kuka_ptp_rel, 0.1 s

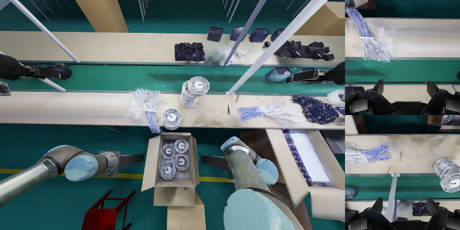R joints 45 -126 110 -96 -71 -40, 377 -527 535, 48 -2 -88, 2 100 -1, 88. L joints 73 -126 111 -104 -83 -14, 377 520 534, 48 0 -88, 0 100 0, 88. Camera 83 4 869, 36 0 -93, 2 -100 0

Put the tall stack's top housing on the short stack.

R: PTP_REL {A1 2.05, A2 0.75, A3 0.28, A4 -1.21, A5 -0.87, A6 1.43}
R: GRIP(47.2)
